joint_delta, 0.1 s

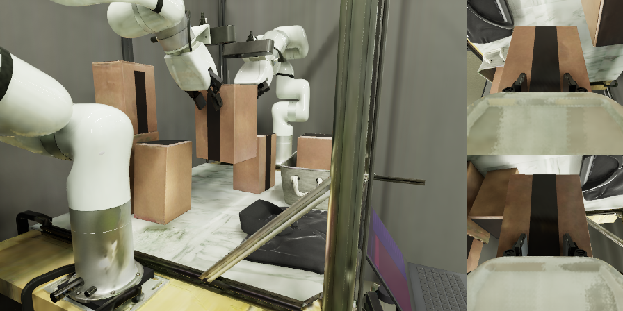R joints 6 -6 -56 -28 23 35, -40 55 323, 12 67 -74, -99 16 -2, 50. L joints 2 -63 -21 -9 47 15, -16 192 323, -10 -59 -80, 99 -17 1, 51. Camera -413 853 330, 44 -88 -19, -90 -44 0

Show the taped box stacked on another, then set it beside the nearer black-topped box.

R495526481539501455499 L488489509524514467499
